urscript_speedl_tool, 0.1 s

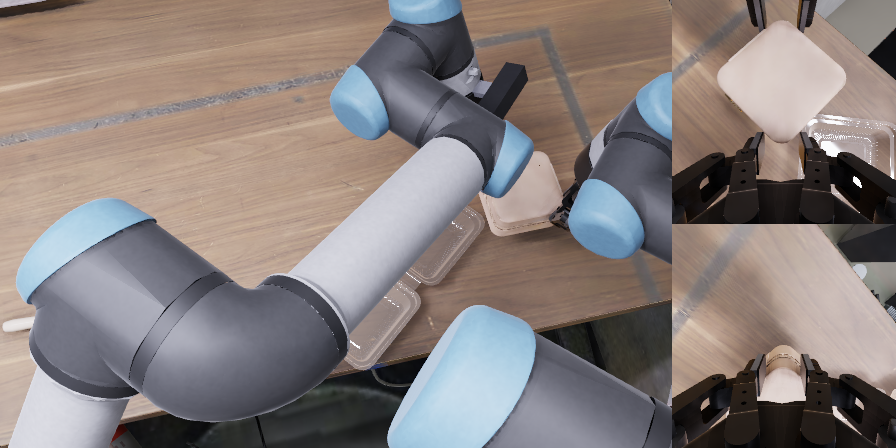R 307 1014 491, -14 99 9, -54 0 -84, 32. L 196 1020 562, 35 91 -22, -54 -1 -84, 32. Camera 1138, 0 91 42, 100 0 0

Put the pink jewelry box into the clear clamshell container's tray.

speedl(in_tool([-0.036, 0.016, 0.000, -0.04, 0.00, -0.24]), a=5) # right
rq_move(159) # right
speedl(in_tool([-0.030, 0.049, -0.021, 0.11, -0.01, -0.24]), a=5) # left
rq_move(158) # left
